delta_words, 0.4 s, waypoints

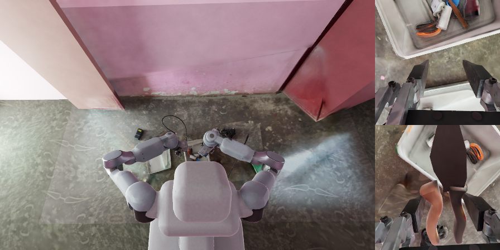R 115 1332 412, -2 100 9, -78 -7 62, 53. L -68 1399 416, 20 98 4, -12 6 -99, 49. Camera 1550, -2 91 42, 100 2 0

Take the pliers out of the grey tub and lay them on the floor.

R right 35 up 3 near 3 tipaway 3 ccw 8 tipright 2 close 40 L right 27 down 12 away 3 tipnear 1 ccw 3 open 1
